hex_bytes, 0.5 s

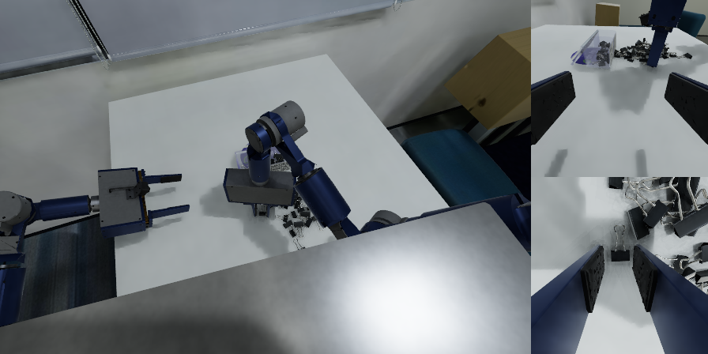R -11 632 280, 1 100 1, 100 0 -8, 27. L -219 570 302, 87 35 34, 36 0 -93, 86. Base. Head -14 58. Camera 655, 0 85 52, 100 0 0

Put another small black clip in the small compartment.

8037F98618048077FEB2F800800800800800800000800800800800800
